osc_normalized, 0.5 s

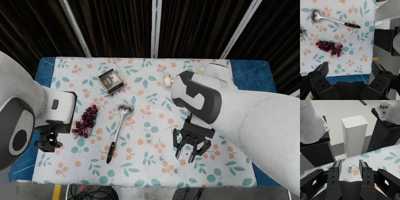R 284 -127 144, -73 22 -65, 29 96 0, 36. L 325 251 308, -3 1 -100, -100 0 3, 85. Camera 192 -3 869, 38 1 -92, 4 -100 1

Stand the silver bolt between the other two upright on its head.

done
